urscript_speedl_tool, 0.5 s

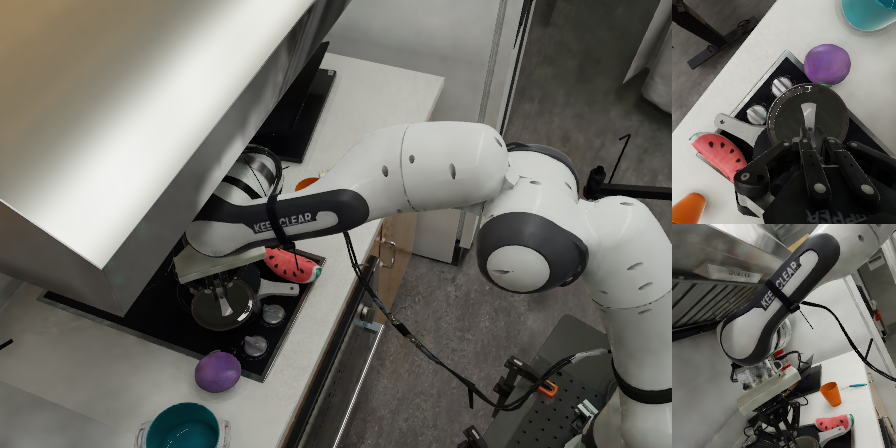R -204 929 644, 3 99 -11, -94 -1 -35, 13. Camera 1243, 0 76 65, 100 0 0

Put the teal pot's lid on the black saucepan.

speedl(in_tool([-0.025, -0.012, 0.004, 0.00, 0.00, 0.00]), a=5)
rq_move(255)
